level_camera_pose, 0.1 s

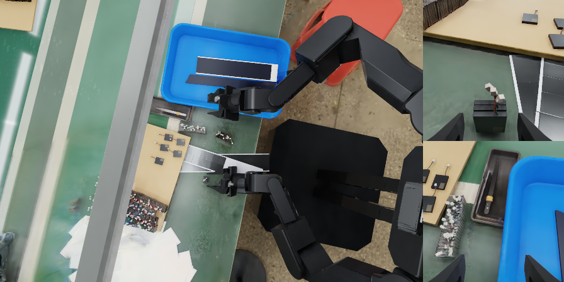R -4 1004 171, -74 67 2, 4 1 100, 45. L -8 1107 -76, -93 36 2, 2 0 100, 40. Camera 1133, 0 100 6, 100 0 0
R499751293426567502504501600045 L498777231407536502502500600040

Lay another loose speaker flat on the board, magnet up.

R499751293426568502504501600045 L498777231407536502502500600022
